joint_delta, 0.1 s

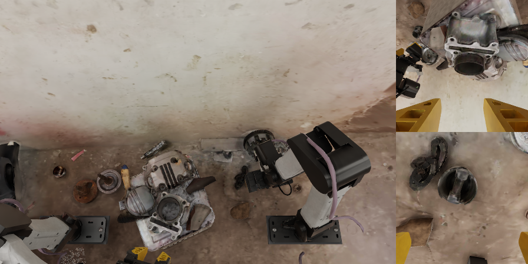R joints 24 109 19 5 2 11, 170 -268 -117, 9 0 -100, 24 -97 2, 93. L joints -123 95 82 -86 -34 68, -62 69 176, 54 -19 -82, 25 97 -7, 35. Camera -27 -47 893, 35 2 -94, 0 -100 -2

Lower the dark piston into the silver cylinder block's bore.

R499498513507499520501 L509527467556498586500
